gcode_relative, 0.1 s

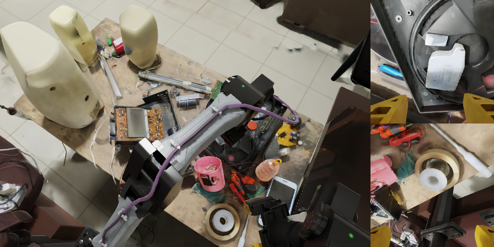R 241 -128 168, -1 37 -93, -73 -63 -25, 71. L 449 40 99, 9 12 -99, -37 -92 -15, 47. Camera 150 0 757, 37 20 -90, 48 -88 0

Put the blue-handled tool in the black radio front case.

T1 G91 G1 X0.0 Y0.0 Z0.0 A0.0 B0.0 C0.0 S72.1
T2 G91 G1 X1.3 Y7.2 Z-0.2 A-1.4 B-0.6 C3.7 S40.6
